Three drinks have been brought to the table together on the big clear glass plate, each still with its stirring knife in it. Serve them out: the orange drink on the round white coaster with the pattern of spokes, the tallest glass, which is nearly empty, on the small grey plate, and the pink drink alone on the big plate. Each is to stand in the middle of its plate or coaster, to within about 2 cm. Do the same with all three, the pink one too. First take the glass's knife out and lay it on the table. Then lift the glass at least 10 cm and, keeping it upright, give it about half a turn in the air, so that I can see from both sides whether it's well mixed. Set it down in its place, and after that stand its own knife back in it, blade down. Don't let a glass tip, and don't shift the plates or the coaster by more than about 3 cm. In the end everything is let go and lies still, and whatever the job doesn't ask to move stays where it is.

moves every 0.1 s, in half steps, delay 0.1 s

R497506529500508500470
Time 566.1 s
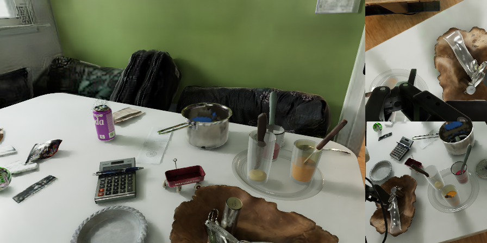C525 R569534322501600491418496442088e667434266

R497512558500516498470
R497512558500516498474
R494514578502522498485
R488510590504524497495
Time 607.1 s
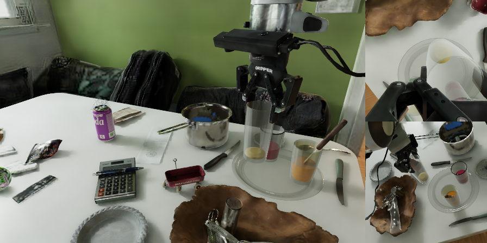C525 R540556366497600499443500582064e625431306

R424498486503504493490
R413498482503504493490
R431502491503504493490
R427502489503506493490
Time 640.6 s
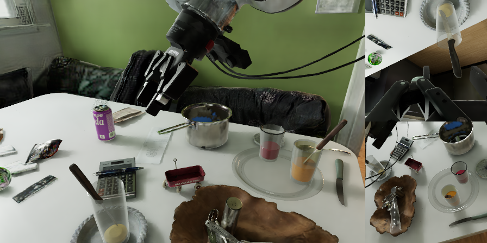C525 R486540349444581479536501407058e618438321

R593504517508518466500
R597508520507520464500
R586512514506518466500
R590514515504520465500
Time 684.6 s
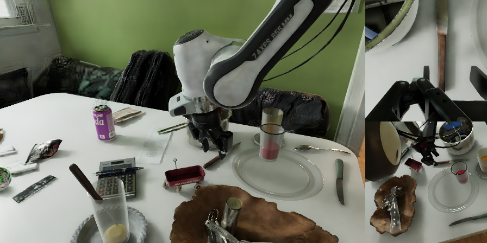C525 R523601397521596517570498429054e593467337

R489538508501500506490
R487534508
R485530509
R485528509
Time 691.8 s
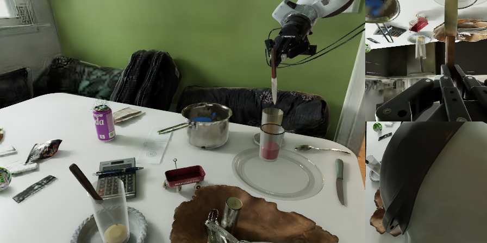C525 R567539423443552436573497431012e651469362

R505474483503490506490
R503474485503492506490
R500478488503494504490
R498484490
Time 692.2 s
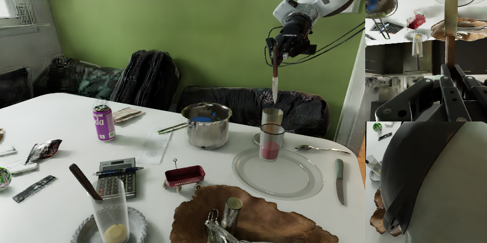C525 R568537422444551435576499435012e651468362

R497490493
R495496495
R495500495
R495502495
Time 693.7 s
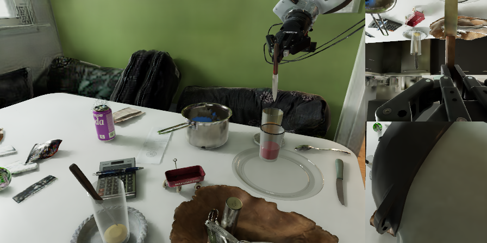C525 R567536421444551435576500435012e651467361

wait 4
R498524502
R497550505
R497578507
R493596507
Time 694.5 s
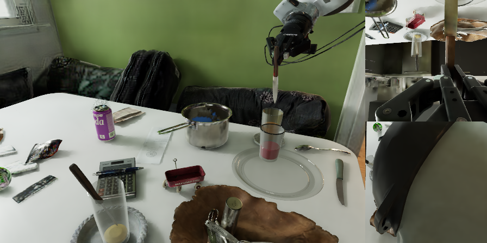C525 R568540421444551435575500434012e651468362

R491582508
R491584506
R493580507
R495574507
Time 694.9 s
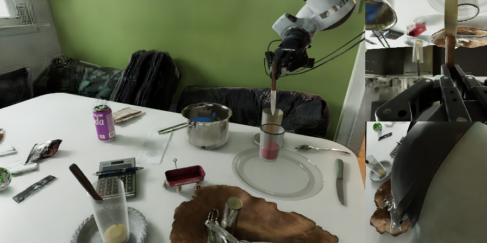C525 R568551421442550435575500433012e651472364

R497570507
R495564507
R495556507502494498490
R495550507502494498490
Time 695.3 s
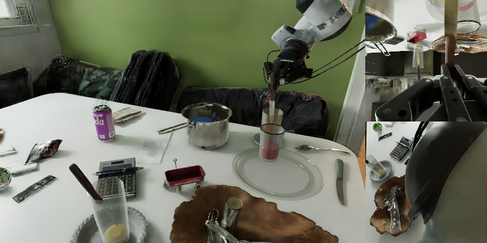C525 R568558421442550435574500433012e651475366

R496544509502494498490
R496540511
R496538511
R496538511
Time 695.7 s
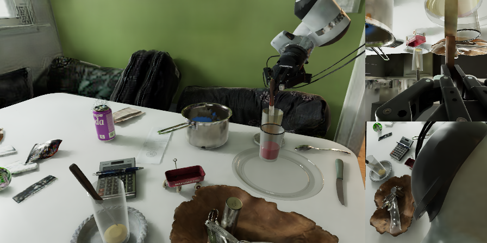C525 R568562421442550435575500433012e651477366

R496540511
R496534511
R494530511
R494524511
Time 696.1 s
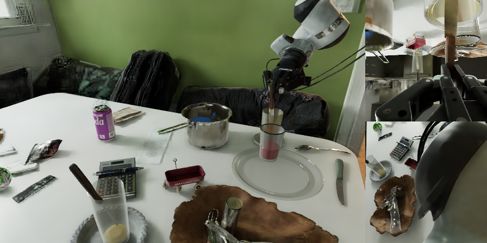C525 R568564421442550435575500433012e651478367

R494522511502496498538
R496520509502496498538
R496520509502494498537
R496518509502496498526
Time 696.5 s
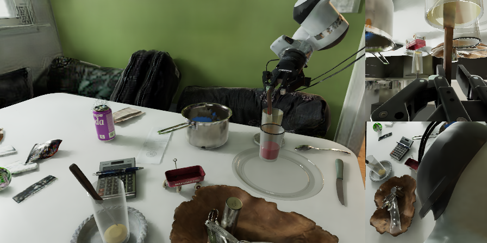C525 R568565421443550435575500434033e650479367

R495510507500498500517
R499502506500498500507
R503496504
R504492501
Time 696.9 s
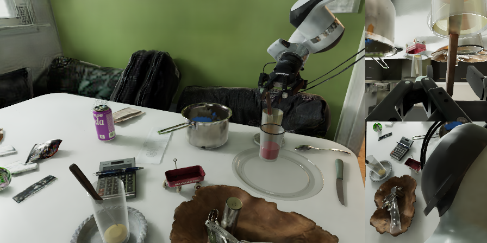C525 R567568422444551435576500435050e649482368

R502490498
R501492496
R499496494
R499496494
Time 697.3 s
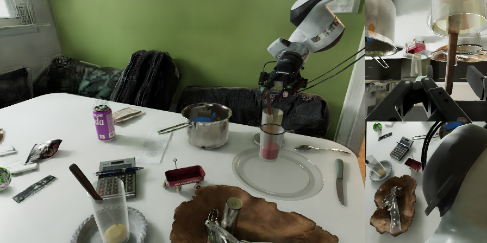C525 R568567423444551435576500435050e649482369

R499498496
R499498496
R501498496
hold
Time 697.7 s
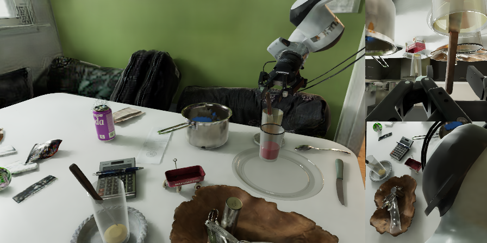C525 R567567423444551434576500435050e649482369

hold
hold
hold
hold
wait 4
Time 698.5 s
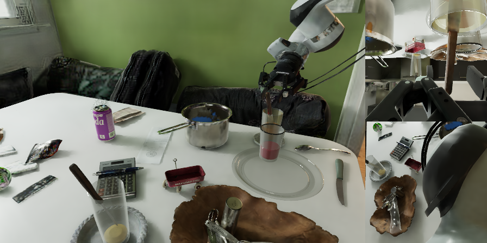C525 R567567422444551434576500435050e649482368

hold
hold
hold
hold
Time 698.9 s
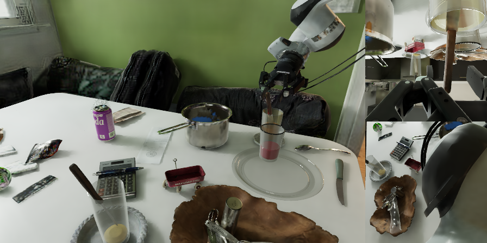C525 R568566422445551434576500435050e649481368

R498504502
R498504502
R509484515
R519464527
R518444533507498495500
R517428534514494487500
R495420519525486479500
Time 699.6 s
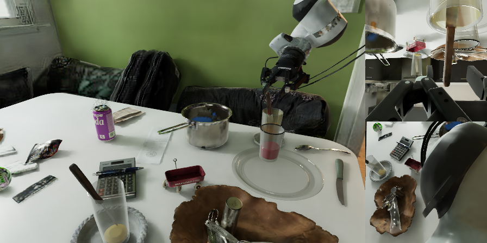C525 R570562426445554436576501435050e649479367

R472418505530482474500
R451426487535478471538
R438438473539476468538
R443466456541476470534
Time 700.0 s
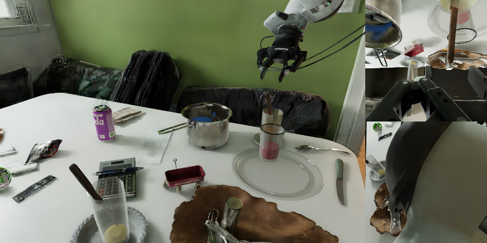C525 R565550426458570442582501443064e644469362

R452488440541478470524
R476516429541480472514
R496536423542480474505
R516550426544480475500
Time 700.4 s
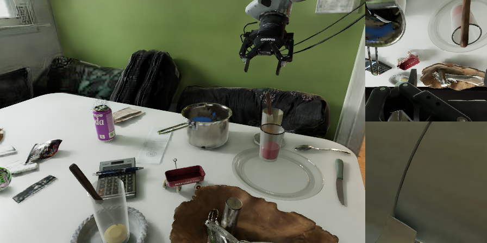C525 R557549418475586455588500453088e637456353

R527556426545480477500
R534560431547478479500
R536558434547476481500
R530538454534482487500
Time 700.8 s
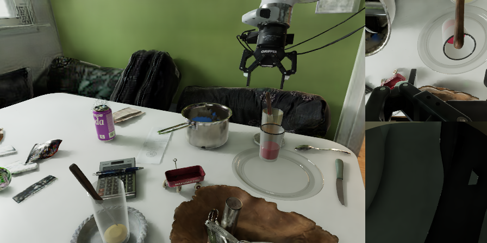C525 R559559408489596473592500461088e635446342

R527532460532482488500
R523528473531484490500
R517528481529486492500
R511526482525490493500
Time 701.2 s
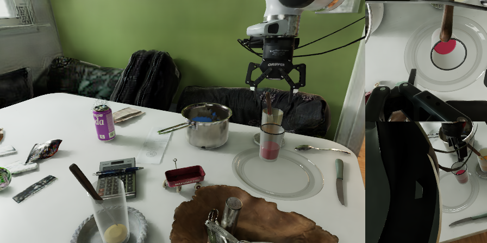C525 R563565402496599487595499470088e633440334

R508522488521492494500
R505518495519494494500
R502512500516496497500
R499510504512498498500
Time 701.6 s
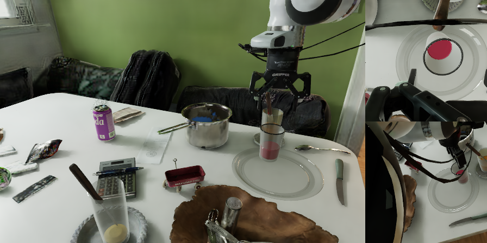C525 R565570399500600496597499474088e632438330

R495510507508500500500
R494510509506500501500
R492512510
R490508510
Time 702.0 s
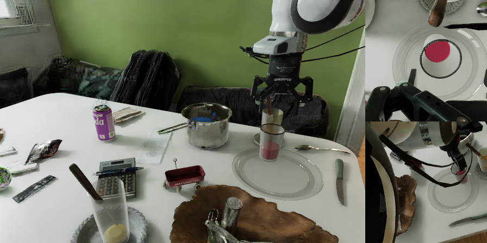C525 R566572399500600498597499476088e632438330

R488504510
R484502511
R484500511
R484500511
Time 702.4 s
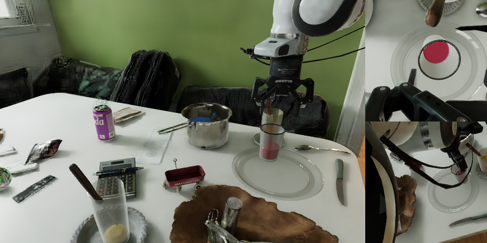C525 R566573399501600499597499476088e632438330

R484500511
R486500511
R488500510
R491500508
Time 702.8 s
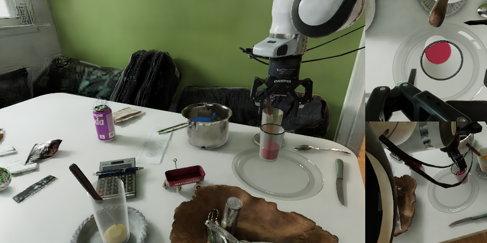C525 R565572399500600500597500475088e631438330

R493502505
R496504503
R498504500
hold
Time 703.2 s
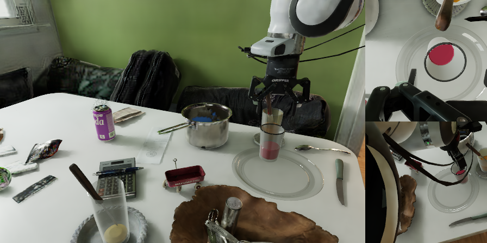C525 R564572400500600500597500475088e631438330

hold
hold
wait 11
R500518500
R496536503
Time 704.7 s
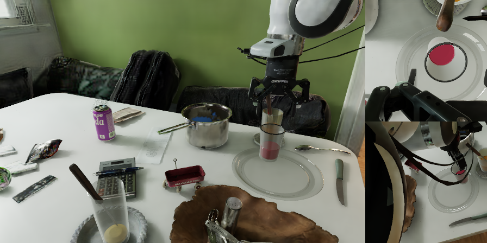C525 R564573400500600500597500475088e631439332

R494554501
R492566501
R491564504
R489558508
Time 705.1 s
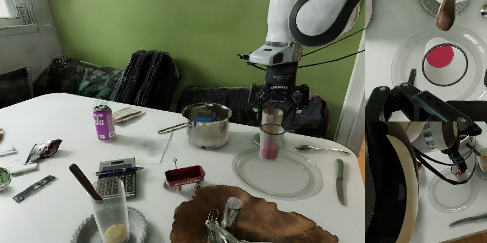C525 R565579399502600499597498475088e630441334

R490548510
R488538510
R488532510
R487528508
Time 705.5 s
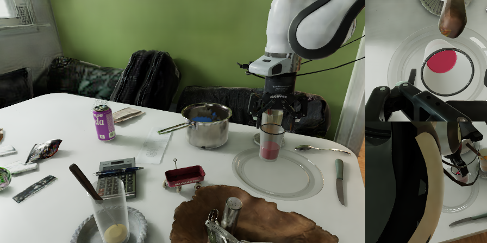C525 R565584399502600499597498475088e629443338

R487526508
R489526508
R489524508
R489520508
